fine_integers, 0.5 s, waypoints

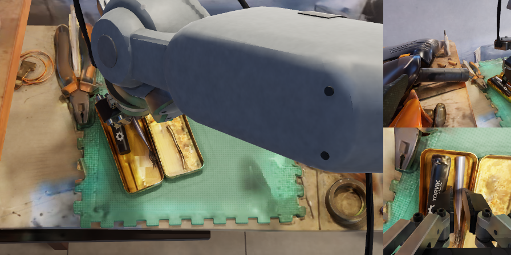R 577 36 17, 14 8 -99, 44 -90 0, 14. L 419 224 221, 96 -11 -27, -12 -99 -2, 100. Camera 297 1 705, 36 -6 -93, -2 -100 6
57738,3593,1697,-30096,-7055,-2440,1422,41876,22406,22059,24508,-1669,18683,10040

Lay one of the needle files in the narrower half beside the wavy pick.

57705,3478,3679,-30136,-6985,-2432,1166,41876,22406,22059,24508,-1669,18683,10040
